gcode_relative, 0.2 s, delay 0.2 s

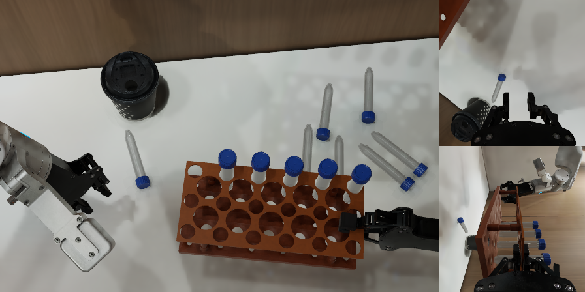R 437 -141 222, 24 97 0, -1 0 100, 4. L 524 170 160, 6 -34 -94, -54 78 -32, 25. Camera 208 35 970, 42 -4 -91, -10 -100 0

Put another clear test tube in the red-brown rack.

T1 G91 G1 X0.0 Y0.0 Z0.0 A0.0 B0.0 C0.0 S0.0
T2 G91 G1 X10.3 Y-1.6 Z-13.0 A6.7 B-4.7 C-3.4 S26.4
